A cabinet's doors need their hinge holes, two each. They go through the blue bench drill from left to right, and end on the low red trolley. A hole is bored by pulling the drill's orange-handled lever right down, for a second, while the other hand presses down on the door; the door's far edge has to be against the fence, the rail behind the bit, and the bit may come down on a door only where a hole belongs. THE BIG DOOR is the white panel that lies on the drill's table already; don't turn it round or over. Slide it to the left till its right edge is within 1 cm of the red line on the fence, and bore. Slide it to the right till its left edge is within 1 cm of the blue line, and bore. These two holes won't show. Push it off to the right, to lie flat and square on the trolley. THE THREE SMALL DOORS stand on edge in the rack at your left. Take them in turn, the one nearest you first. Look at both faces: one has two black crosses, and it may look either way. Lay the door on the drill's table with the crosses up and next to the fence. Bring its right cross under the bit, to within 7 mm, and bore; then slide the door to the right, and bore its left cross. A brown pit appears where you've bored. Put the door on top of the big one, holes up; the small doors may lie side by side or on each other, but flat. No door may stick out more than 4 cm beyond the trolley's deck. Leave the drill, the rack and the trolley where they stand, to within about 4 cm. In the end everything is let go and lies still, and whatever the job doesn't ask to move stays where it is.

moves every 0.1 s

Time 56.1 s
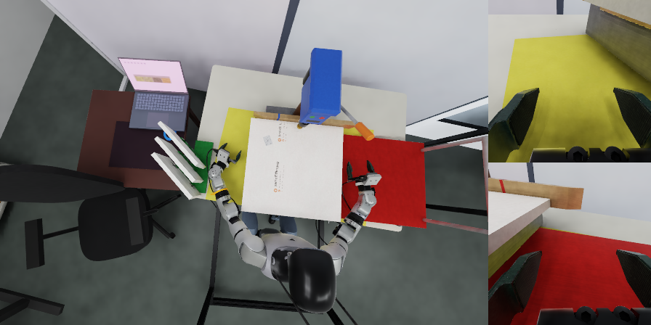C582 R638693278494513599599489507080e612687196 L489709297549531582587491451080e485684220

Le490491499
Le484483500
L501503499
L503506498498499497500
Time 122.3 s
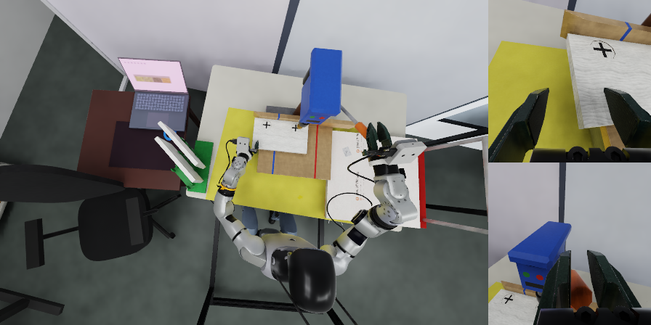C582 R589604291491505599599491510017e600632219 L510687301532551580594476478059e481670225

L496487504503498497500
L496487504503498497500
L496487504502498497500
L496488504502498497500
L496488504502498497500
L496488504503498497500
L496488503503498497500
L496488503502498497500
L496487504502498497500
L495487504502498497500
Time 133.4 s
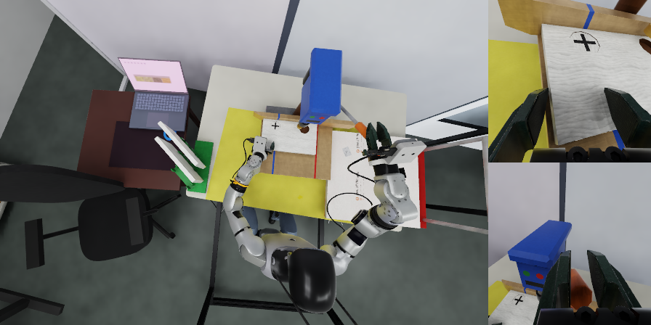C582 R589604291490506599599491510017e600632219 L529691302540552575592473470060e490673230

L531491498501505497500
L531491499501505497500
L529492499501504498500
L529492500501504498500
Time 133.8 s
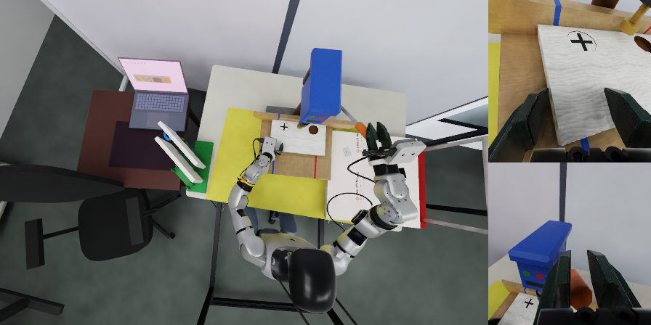C582 R589604291490505599599491510017e600632219 L540691300545552573589473465060e495673232

L528492500502504498500
L528492500501504498500
L529492499501504498500
L528492499501504498500
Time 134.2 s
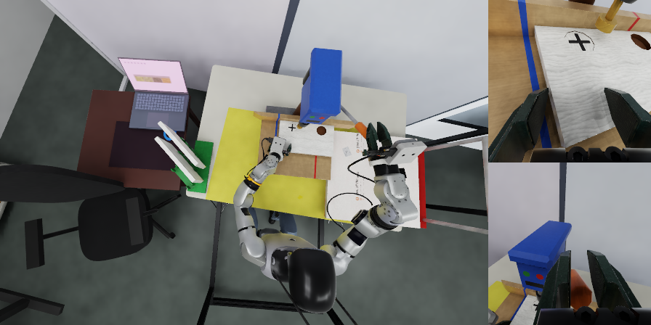C582 R589604291490505599599490510017e600632219 L550690300549552570587472460060e501673234

L525492499501503498500
L520493500501502498500
L515493500501502498500
L512492501501502498500
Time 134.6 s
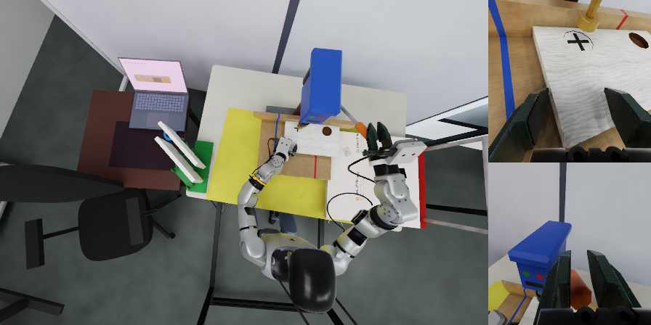C582 R589604291490505599599490510017e600632218 L556691299550552569586473458060e505672235

L509492501
L507492500501501497500
L505492500
L506491500501501497500
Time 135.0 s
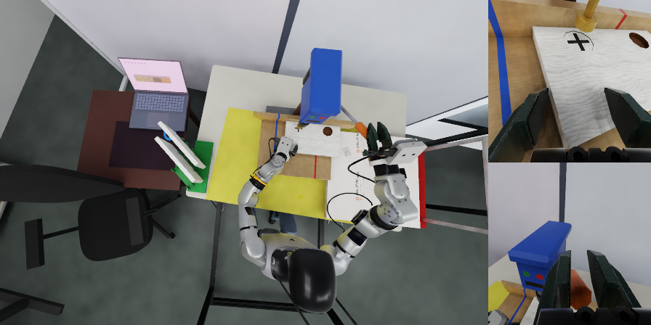C582 R589604291490505599599490510017e600632218 L556691299550552569586473458060e505672235

L505492500
L505492500501502498500
L502492499503503500500
L499492498505505502500
L496492498506505503500
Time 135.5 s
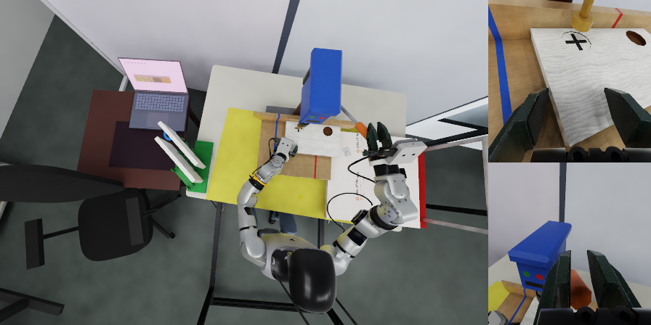C582 R589604291490505599599490510017e600632218 L556690299552551569585476454060e504672235

L494493499506505504500
L494494499506504504500
L496494499505503502500
L499494500503502500500
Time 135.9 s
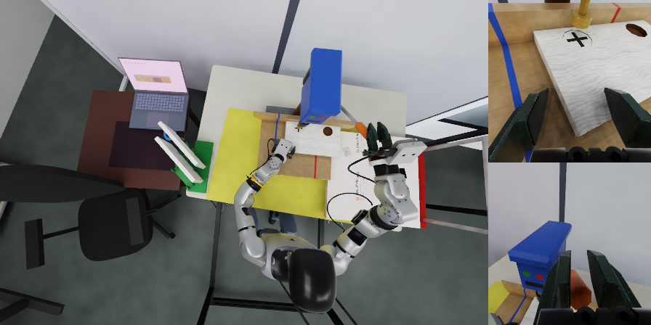C582 R589604291490505599599490510017e600632218 L554690298553550569584483449060e501672234

L500493501
L500493502
L500492503
L500493503
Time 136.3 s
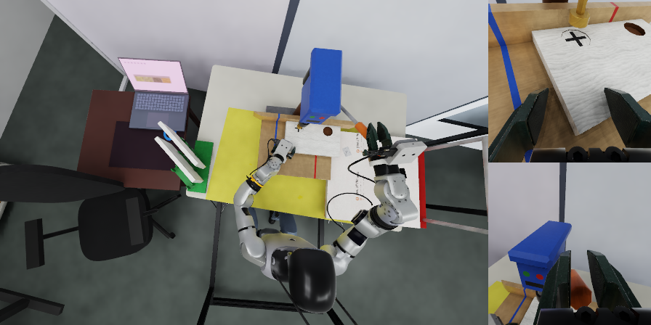C582 R589604291490505599599490510017e600632218 L554690297553550569584483448060e501672234

L500493503
L499493503
L499493503
L500493503
L499493503
L499493503
L500493503
L500493503
R500506500 L499496502
R500512500 L499499501500499499500
R498524494 L499502500499499500500
R496534488 L499505499
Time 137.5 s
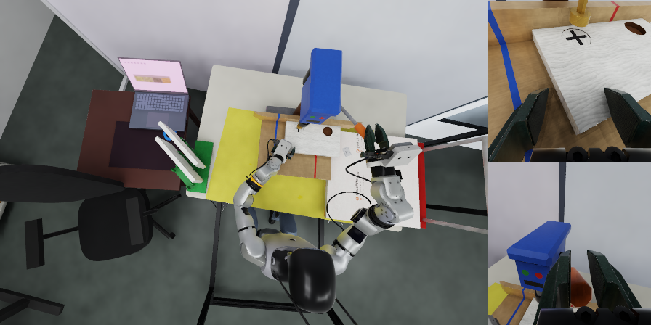C582 R589607290490502600599490510017e603637219 L554691297553549569584483448060e501673234

R497529490 L500505499
R498532489497500499500 L498509498498499502500
R499538489497500500500 L497513497496499503500
R498543486 L496516496495499504500
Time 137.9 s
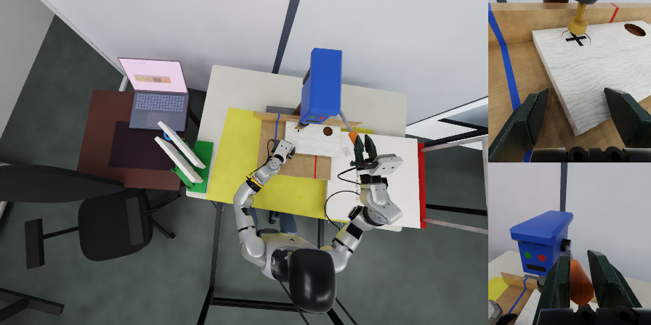C582 R588617285490502600599490510018e607649220 L554691298553548570584483448060e501673234

R498545488497500500500 L494521495494499505500
R498545491 L493525495493499506500
R498539493 L492527494492499506500
R499538496 L491529494492499507500
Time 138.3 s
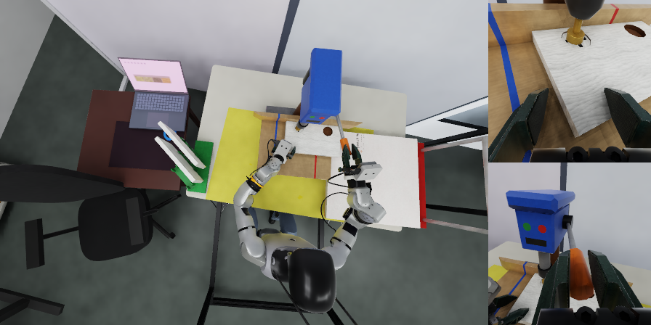C582 R588631283491504600599490509019e610660218 L554691298553548570584483448060e501673234

R499539498e508530485 L490531493491499508500
R499529499 L490532492491499508500
R498523501 L490531492491499508500
R498523503 L490531492491499508500
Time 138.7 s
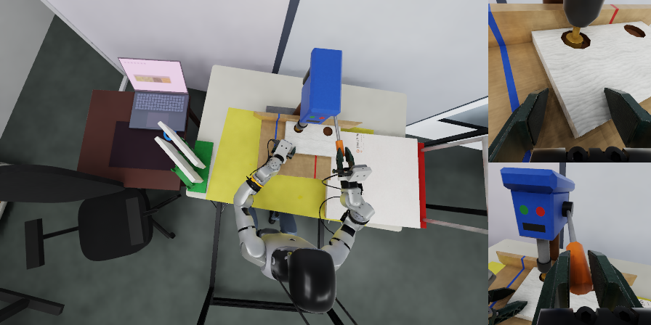C582 R588641282492502600599491508019e612669214 L555691298553548570584482448060e501673234

R499525504497499499500 L490531492491499508500
R499523505497499499500 L490531492491499508500
R499521505497499500500 L490531492491499508500
R499521505 L490531492491499508500
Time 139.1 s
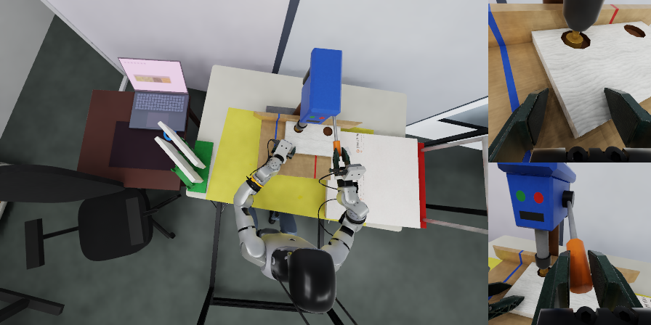C582 R588646284492503600599490509019e612672212 L555691298553547570584482448060e501673234

R499518505 L490531492491499508500
R499516504 L490531492491499508500
R499513503 L490531492491499508500
R500512502497499500500 L490531492491499508500
